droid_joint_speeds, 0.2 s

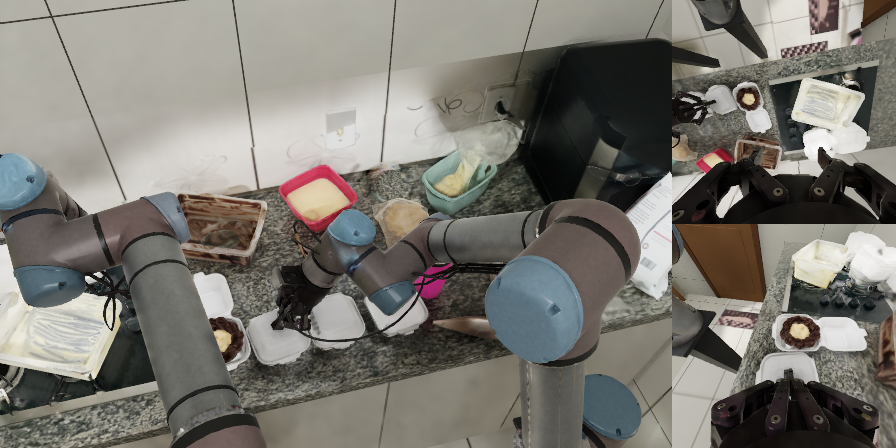R joints 120 -72 119 -152 -62 118, 351 198 91, -4 51 -86, 99 12 3, 0. L joints 101 -107 108 -110 -97 21, 419 492 349, 33 -6 -94, 17 98 0, 88. Camera -294 231 1214, 61 -15 -78, -23 -97 0

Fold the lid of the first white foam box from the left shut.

[0.11, 0.38, -0.14, -1.08, -0.36, 0.47, 1.00, 0.00, 0.00, 0.00, 0.00, 0.00, 0.00, 0.00]
